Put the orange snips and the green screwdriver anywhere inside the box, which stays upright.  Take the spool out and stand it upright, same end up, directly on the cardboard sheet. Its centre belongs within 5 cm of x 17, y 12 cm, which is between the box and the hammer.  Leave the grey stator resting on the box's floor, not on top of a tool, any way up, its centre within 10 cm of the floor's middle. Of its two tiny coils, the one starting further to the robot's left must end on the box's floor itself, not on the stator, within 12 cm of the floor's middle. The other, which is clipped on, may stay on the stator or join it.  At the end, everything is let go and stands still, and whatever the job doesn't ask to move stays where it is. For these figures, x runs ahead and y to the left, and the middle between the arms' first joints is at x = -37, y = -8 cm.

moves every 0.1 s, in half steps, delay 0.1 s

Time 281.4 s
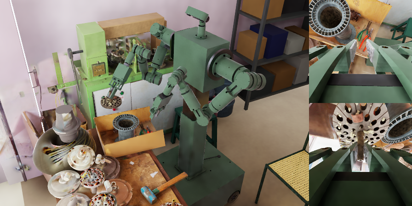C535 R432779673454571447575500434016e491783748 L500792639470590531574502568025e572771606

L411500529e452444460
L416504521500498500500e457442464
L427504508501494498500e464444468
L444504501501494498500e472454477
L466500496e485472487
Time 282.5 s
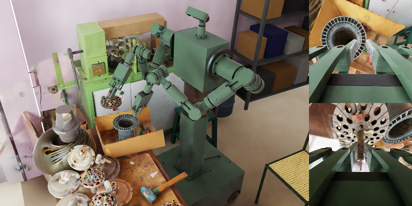C535 R432779673454571447575500434016e491783748 L475793645470590531572500569025e560754596

L494512501500498500537
L493514503501500498527
L493514503500500500508
L493514503
L494514501e499496490
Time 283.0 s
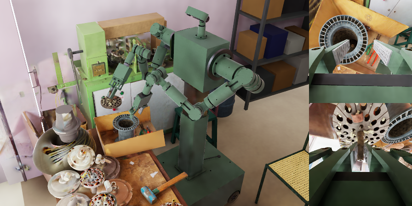C535 R432779673454571447575500434016e491783748 L474796646470590530572500570062e560755596

L495518504e498494492
L494522506
L493524507
L492524509
L493524510
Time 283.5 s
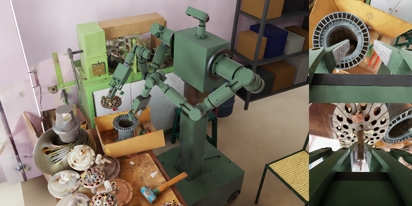C535 R432779673454571447575500434016e491783748 L472802647470590530571500570062e560755596

L494524508
L494522506
L494520506
L496516507
L497514505
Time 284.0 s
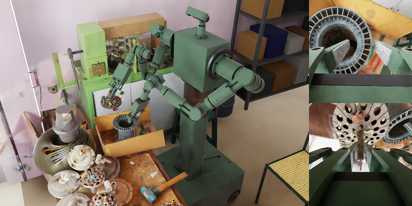C535 R432779673454571447575500434016e491783748 L470808649470590530571500570062e561756597

L497514505
L498506503500500500460
L499502502500500500460
L500500500500500500460
L500500500500500500463
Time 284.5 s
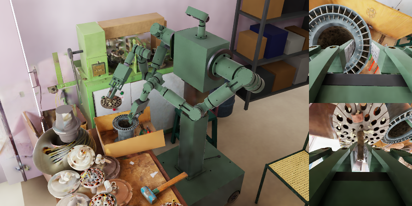C535 R432779673454571447575500434016e491783748 L469810650470590530571500570038e561756598

L500500500500500500463
L500500500500500500463
L500496500
L500490500
L500480500
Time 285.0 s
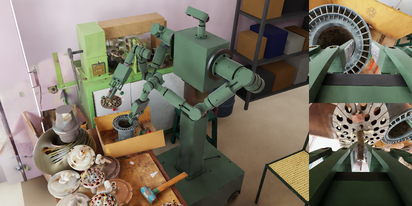C535 R432779673454571447575500434016e491783748 L470809650470591530571500570038e561756598

L500472500
L499482502
L499484502
L500476500
L498482499
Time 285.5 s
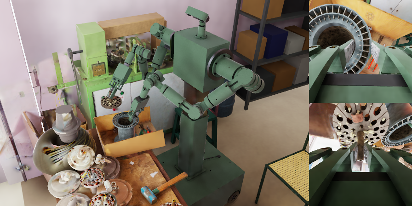C535 R432779673454571447575500434016e491783748 L470804650470591530571500570038e559754598

L498496499
hold
hold
L494460498501498498490e485472497
L488374499501494498490e462420491
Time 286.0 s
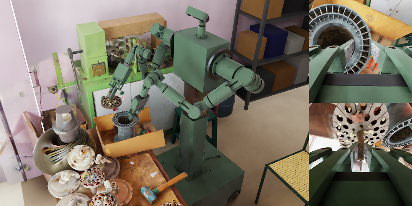C535 R432779673454571447575500434016e491783748 L470801649470591530571500570038e558751598

L492314502499492502490e452384489
L501348506498494503490e466404494
L501436503e488460499
L498490499
hold
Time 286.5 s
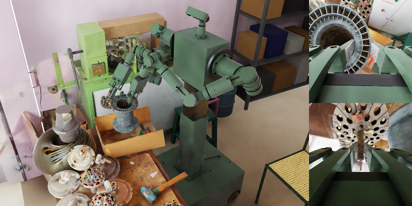C535 R432779673454571447575500434016e491783748 L469772650469591528568500574037e551734596

hold
hold
L503500473501498498490e503508488
L511500401504492498490e517528453
L526500318504484498490e535548420
L550502258503478499490e553558400
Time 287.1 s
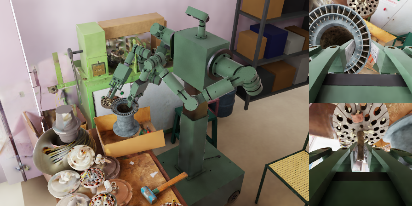C535 R432779673454571447575500434016e491783748 L471771635469590529565498576037e554737590

L570504250499474502490e563556403
L577504282494476501490e561544420
L558504361496484499490e541524450
L523500448500494500490e518510481
L503500492
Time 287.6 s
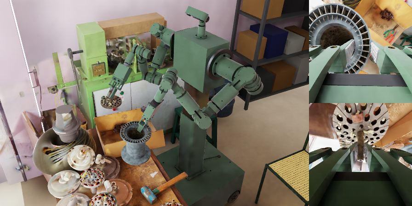C535 R432779673454571447575500434016e491783748 L487772584464591521550500587037e567749570

hold
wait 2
L497542498497498498490e512522503
L493638493490496493490e538568511
L502708497483500489490e560596519
L516674506485502490490e553576519
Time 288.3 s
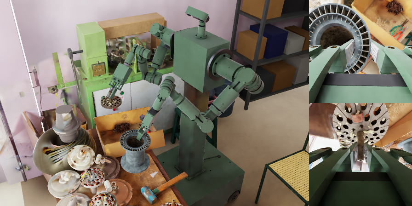C535 R432779673454571447575500434016e491783748 L485791582465593516549504587036e571756571

L514574507496502495490e523532508
L505516503
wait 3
L501502498
L501504496
L501510498
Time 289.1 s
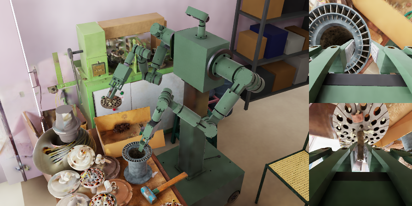C535 R432779673454571447575500434016e491783748 L487807583469594512550505586036e577765573

L500512500
L500510500
L500508500
L501504498500500500527
L501502498500500500527
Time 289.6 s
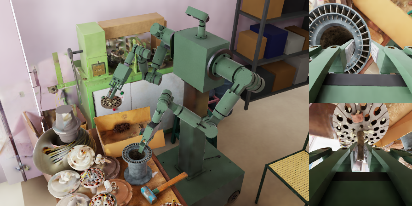C535 R432779673454571447575500434016e491783748 L487809583469594512550505587036e577765573

L500500500500500500525
L502500501500500500509
hold
hold
hold
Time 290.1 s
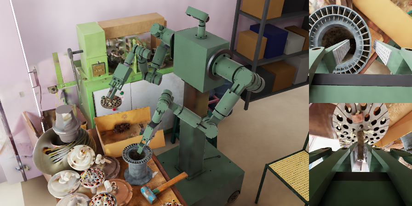C535 R432779673454571447575500434016e491783748 L487809583468594512550505586062e578765573

L503492499
L507482497
L508476496
L507474497
L507474497
L507474497
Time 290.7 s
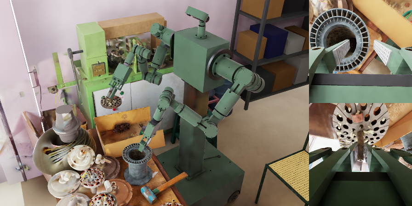C535 R432779673454571447575500434016e491783748 L489804582469594512550505586062e577764572

L507474497
L507474497
L507474497
L507472497
L507474497
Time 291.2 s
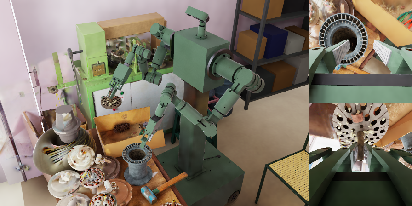C535 R432779673454571447575500434016e491783748 L491797581469594512550505586062e575762571

L507474497
L507474497
L505474496
L503484499
L500496500
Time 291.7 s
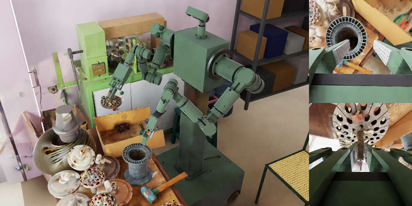C535 R432779673454571447575500434016e492783748 L493791580469594512550505586062e574759570

hold
hold
R510522478499502497490e516506501
R539572428502508494490e550514497
R570606393504508493490e572516493
R568588413e561510495
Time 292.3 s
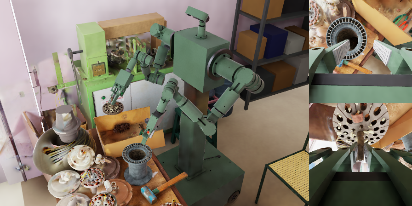C535 R438789662453572449572499431016e497785748 L493790580468594512550505587062e574759570

R532538466e527504499
R505508496
hold
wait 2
R503512492500504500490e506502502
R507544471499506502490e516504508
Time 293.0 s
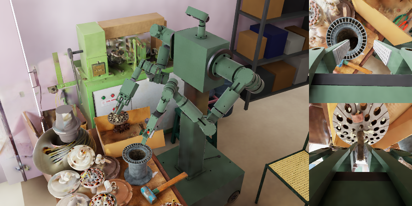C535 R444797654454574451572499430016e504786747 L493790580468594512550505586062e574759570

R519582450501506503490e526508515
R536612443501506503490e532510517
R550618444499502504490e535510519
R552604455e530506516
R538568475499498502490e519504508
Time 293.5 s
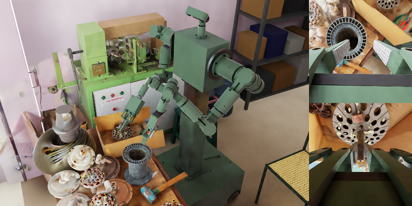C535 R452821640449571452569500427016e510788751 L493790580468594512550505586062e574759570

R516526491e507502507
R503506499
hold
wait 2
R500502500
R500506500
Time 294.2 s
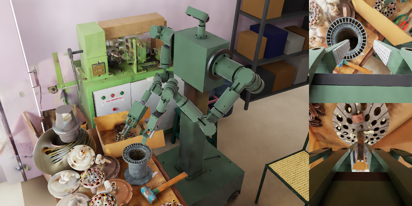C535 R456827638449571451569500428016e513788752 L493790580468594512550505586062e574759570

R500508500
R500508500
R500504500500500500535
R499502502500500500535
R499500502500500500531
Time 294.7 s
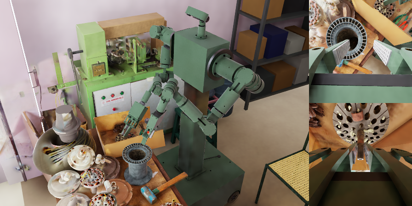C535 R455828638449570451569499428028e513788752 L493790580468594512550505586062e574759570

R502504501503500499512
R502504501
hold
hold
R507494507
R513484513
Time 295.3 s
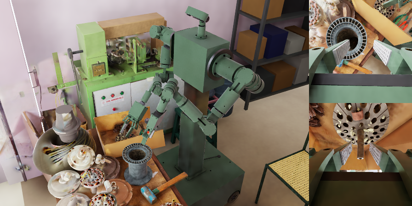C535 R456828638449571451569500428048e513788752 L493790580468594512550505586062e574759570

R509488508
R509488508
R514484512
R515482513
R512484511
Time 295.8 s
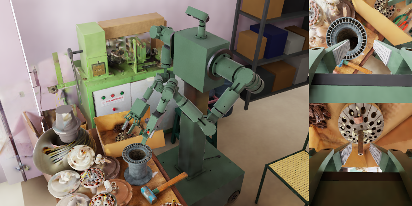C535 R459824641449571451569500428048e515789753 L493790580468594512550505586062e574759570

R510482509
R512480511
R512478511
R510482509
R510484509
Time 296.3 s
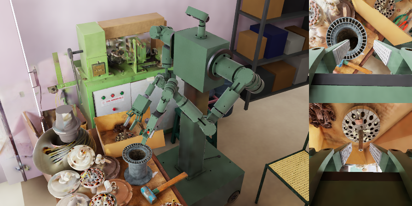C535 R462818644449571451569500428048e517789754 L493790580468594512550505586062e574759570

R510480509
R512478511
R512482508
R505492503
hold
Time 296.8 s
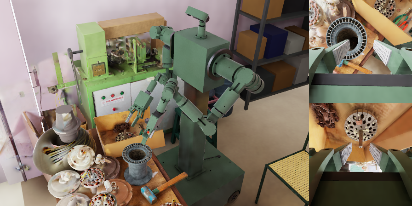C535 R464814647449571451569500428048e518789754 L493790580468594512550505586062e574759570

hold
hold
hold
hold
hold
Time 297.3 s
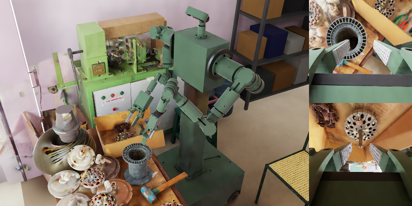C535 R464814647449571451569500428048e518789754 L493790580468594512550505586062e574759570

hold
hold
hold
hold
hold
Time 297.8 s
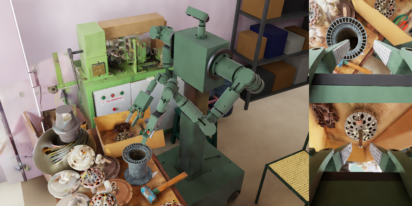C535 R464814647449571451569500428048e518789754 L493790580468594512550505586062e574759570

hold
hold
hold
hold
hold
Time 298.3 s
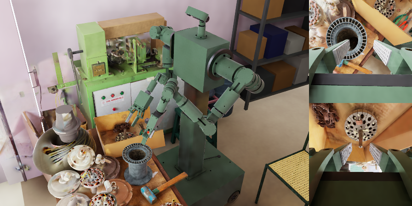C535 R464814647449571451569500428048e518789754 L493790580468594512550505586062e574759570

done
